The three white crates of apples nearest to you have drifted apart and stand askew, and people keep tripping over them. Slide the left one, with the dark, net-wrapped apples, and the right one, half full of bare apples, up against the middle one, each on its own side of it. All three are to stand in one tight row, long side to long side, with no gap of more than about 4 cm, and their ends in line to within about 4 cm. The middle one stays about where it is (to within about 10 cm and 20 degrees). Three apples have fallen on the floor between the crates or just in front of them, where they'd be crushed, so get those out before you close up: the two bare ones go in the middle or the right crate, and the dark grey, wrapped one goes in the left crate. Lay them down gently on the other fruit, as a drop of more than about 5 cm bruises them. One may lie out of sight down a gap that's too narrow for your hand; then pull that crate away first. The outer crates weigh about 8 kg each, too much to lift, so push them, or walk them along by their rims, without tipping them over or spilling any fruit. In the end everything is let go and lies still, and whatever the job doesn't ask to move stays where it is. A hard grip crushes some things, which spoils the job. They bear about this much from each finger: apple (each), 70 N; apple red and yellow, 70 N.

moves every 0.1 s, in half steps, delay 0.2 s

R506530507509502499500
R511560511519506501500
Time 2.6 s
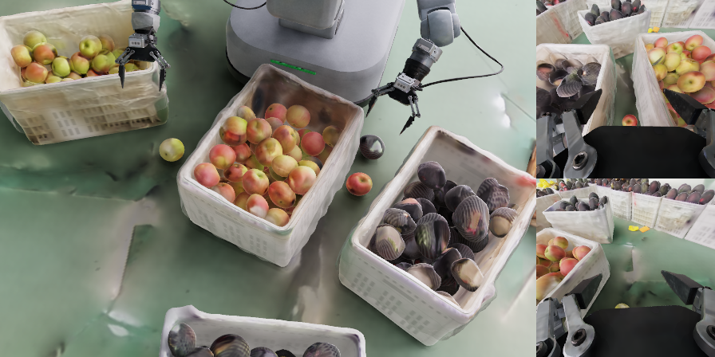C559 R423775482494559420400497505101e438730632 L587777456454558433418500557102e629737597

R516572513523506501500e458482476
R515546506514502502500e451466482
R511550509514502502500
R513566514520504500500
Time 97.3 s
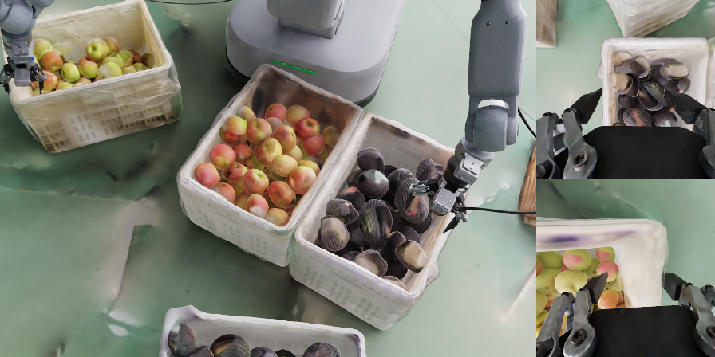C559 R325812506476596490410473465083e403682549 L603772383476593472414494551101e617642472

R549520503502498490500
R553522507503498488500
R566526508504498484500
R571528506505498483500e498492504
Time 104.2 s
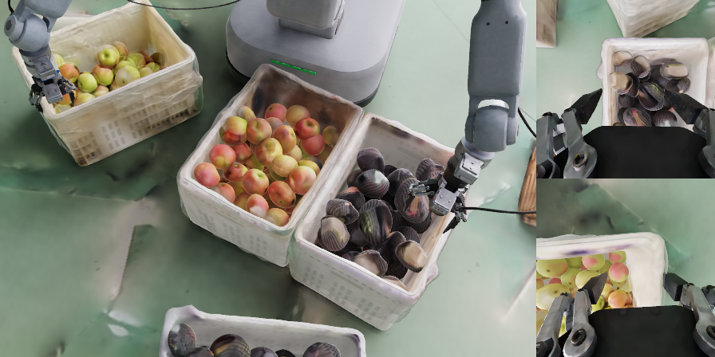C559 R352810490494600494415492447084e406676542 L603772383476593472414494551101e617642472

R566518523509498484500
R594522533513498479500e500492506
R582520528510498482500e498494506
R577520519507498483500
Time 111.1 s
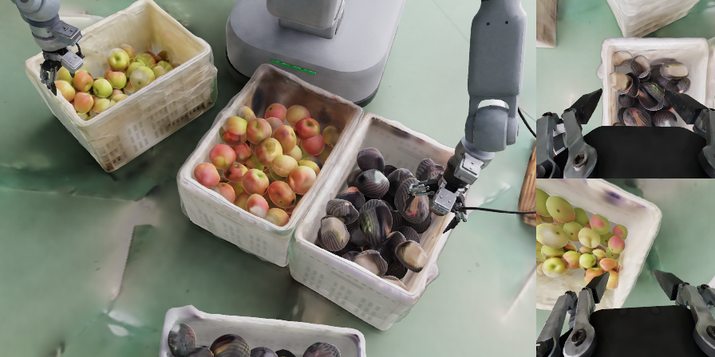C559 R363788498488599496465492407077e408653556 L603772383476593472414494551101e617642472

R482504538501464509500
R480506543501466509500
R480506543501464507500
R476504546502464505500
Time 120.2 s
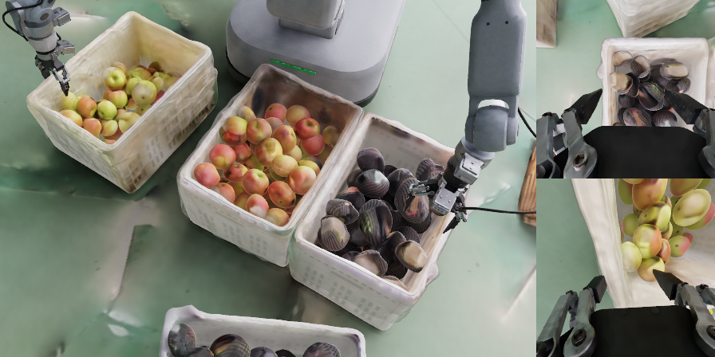C559 R350808509495599484580494440077e408664542 L603772383476593472414494551101e617642472

R545478408484492491500
R539484428488494493506
R539484428488494493500e508496486
R537486433488494493500
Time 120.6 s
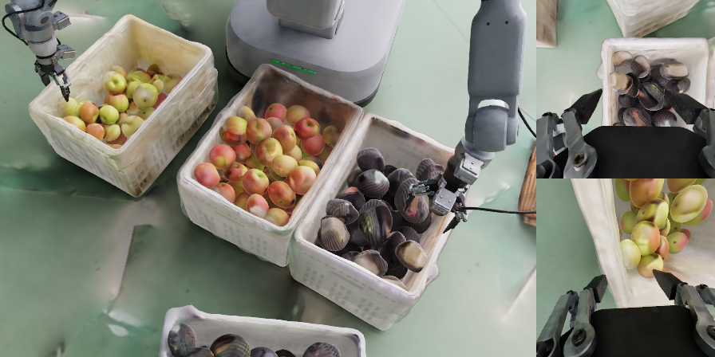C559 R352806502496598481581492443076e409664540 L603772383476593472414494551101e617642472

R536486435488496493500
R533486436486496492500
R535486437486496492500
R535486437486496492500
R535486437486496492500
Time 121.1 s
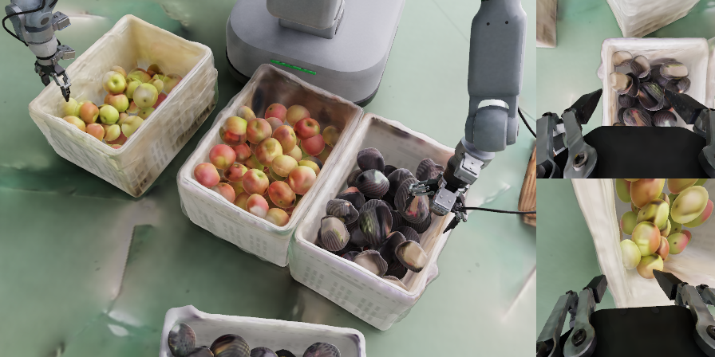C559 R352807502496598482582493443078e409664539 L603772383476593472414494551101e617642472

R536486439486496492500
R536486439486496492500
R536486439486498492500
R536486439486498492500
R536486439486498492500
R536486439486498492500
R543486438488494493500
R552486437488492493500
R558486435489490491500
R559486438489490489500
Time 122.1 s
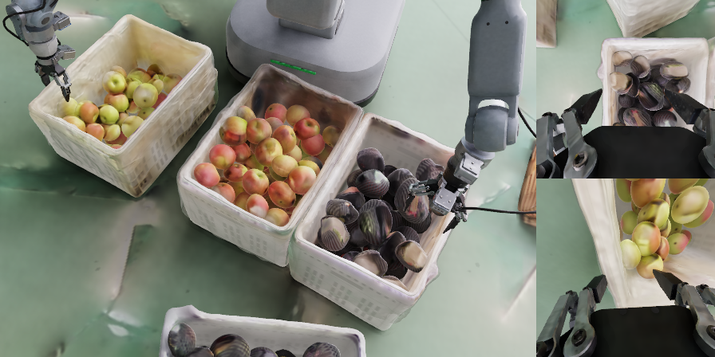C559 R353807501495598481583493445078e410664539 L603772383476593472414494551101e617642472

R556490439491492490500
R569488425489490489500e511490483
R566488421489490489500
R576486413488490486500e513492479
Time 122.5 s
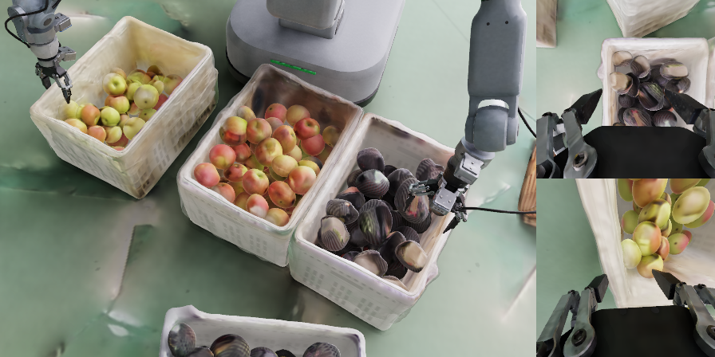C559 R354806499495598480585494448076e411663538 L603772383476593472414494551101e617642472

R573486414488488486500
R569490423488490486500
R572492426490490487500e511494483
R570492421490490487500
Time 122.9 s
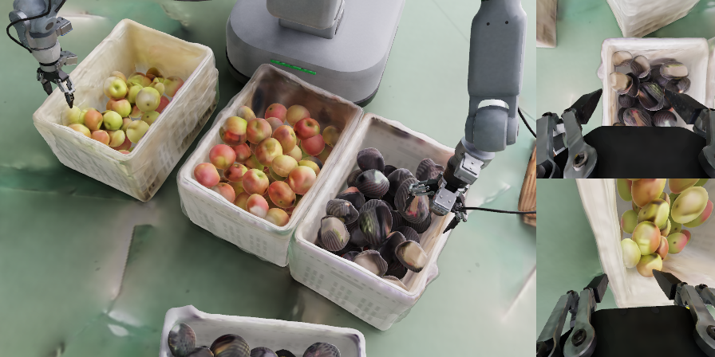C559 R356805494496598480587494451075e412663535 L603772383476593472414494551101e617642472

R571492419490490487500
R569492425490490487500
R569490423490490487500
R570490417488490486500
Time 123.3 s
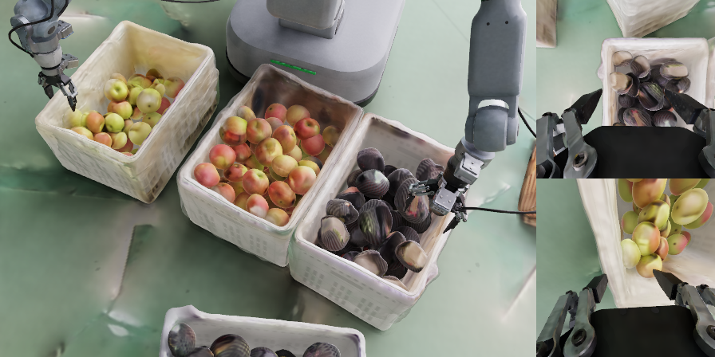C559 R359805490497598481589494455078e413663533 L603772383476593472414494551101e617642472

R571490415488490486500
R570490421489490489500
R574490418488490488500
R581488415486488487500
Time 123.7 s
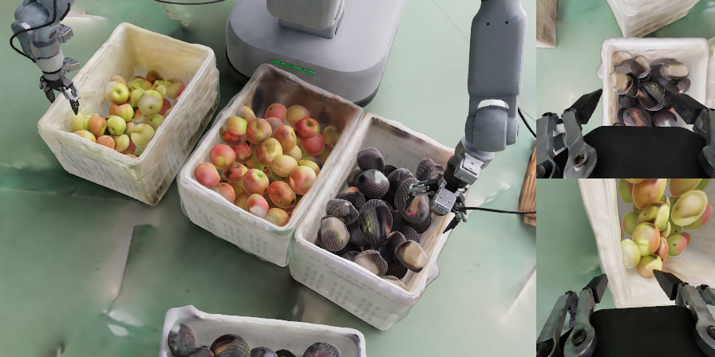C559 R361805488497598483591495458079e414663530 L603772383476593472414494551101e617642472

R594486401483488484500e516492478
R594488401485488483500
R602486397484488480500e516494478
R598488400485488483500
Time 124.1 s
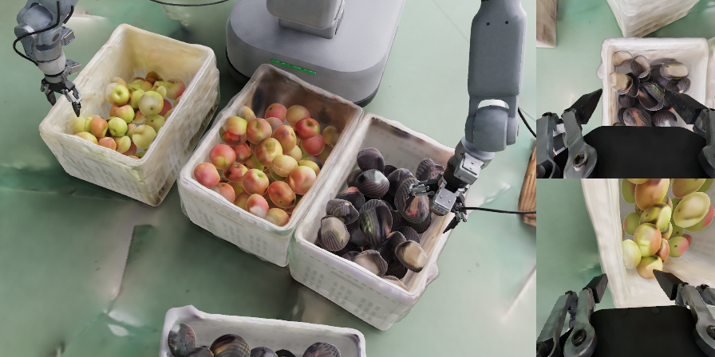C559 R362805486497599483592497461077e416663528 L603772383476593472414494551101e617642472

R593488409485488483500
R595490419487490484500e517494479
R590492416489490485500
R585490421489490485500
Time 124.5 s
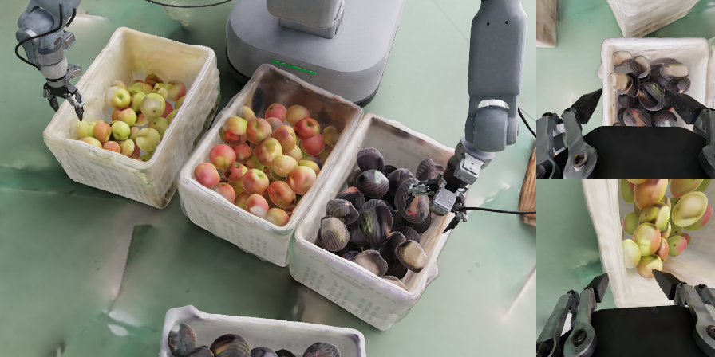C559 R367805480498598482594495466078e417663526 L603772383476593472414494551101e617642472

R583492431492492484500e513498486
R579494431491492485500
R587492428488492482500e513498486
R582494435489492485500
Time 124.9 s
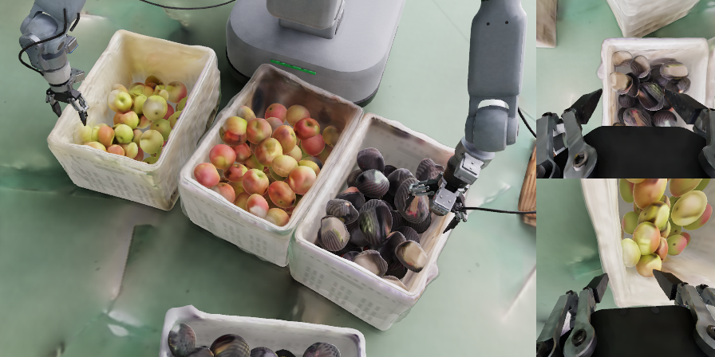C559 R369804476499598481595495468076e419663524 L603772383476593472414494551101e617642472

R557496446490494487500
R538498462493496491500
R526498470494498493500
R526498470493498495500
